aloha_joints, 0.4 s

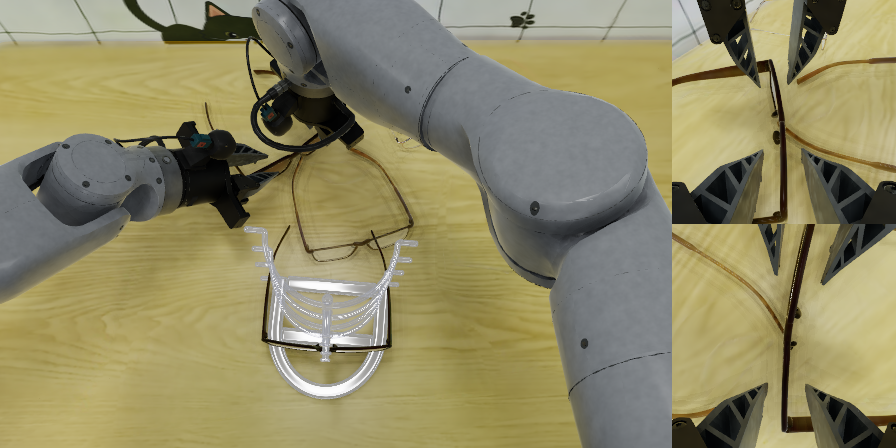R joints -16 -92 -17 -36 3 -1 66, 500 13 44, 2 2 -100, 75 66 3, 25. L joints 42 -39 -4 -86 -52 8 -16, 451 81 38, 40 -65 -64, -85 -52 0, 26. Camera 99 -10 849, 32 0 -95, 0 -100 0
[0.727, -0.683, -0.065, -1.494, -0.908, 0.148, -0.273, 0.31, -0.277, -1.610, -0.296, -0.636, 0.061, -0.017, 1.158, 0.31]

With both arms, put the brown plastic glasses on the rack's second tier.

[0.735, -0.697, -0.064, -1.482, -0.909, 0.145, -0.259, 0.19, -0.289, -1.620, -0.304, -0.618, 0.052, -0.027, 1.146, 0.19]
